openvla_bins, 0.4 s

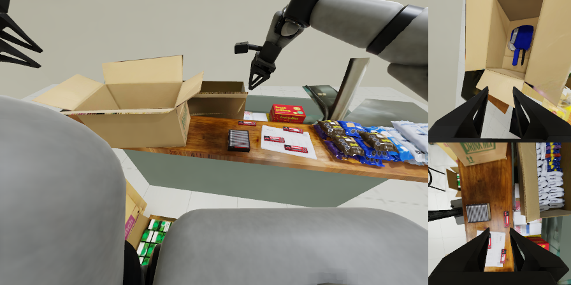R 141 -218 501, -31 60 74, 20 -72 66, 38. L -457 -220 339, 26 16 95, 19 96 -22, 46. Base. Camera 431, -1 -69 -72

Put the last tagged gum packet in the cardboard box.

159 148 147 123 139 120 107 128 128 128 128 128 128 133 128 128 128
